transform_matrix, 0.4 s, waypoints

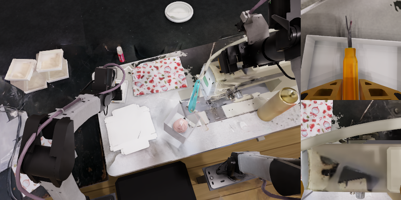R 278 -315 301, 47 0 -88, 1 -100 0, 94. L 443 93 18, 56 -15 -82, -26 -97 -1, 14. Camera 5 -2 780, 41 -5 -91, -25 -97 -5
right matrix: 0.881 0.007 0.473 0.278 0.008 -1.000 0.000 -0.315 0.473 0.004 -0.881 0.301; gripper: 0.094
left matrix: 0.790 -0.262 0.555 0.443 -0.218 -0.965 -0.146 0.093 0.574 -0.006 -0.819 0.018; gripper: 0.014

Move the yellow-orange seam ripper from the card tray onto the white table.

right matrix: 0.881 0.006 0.473 0.278 0.007 -1.000 0.000 -0.315 0.473 0.004 -0.881 0.301
left matrix: 0.781 -0.315 0.539 0.437 -0.267 -0.949 -0.168 0.086 0.565 -0.012 -0.825 0.055; gripper: 0.010
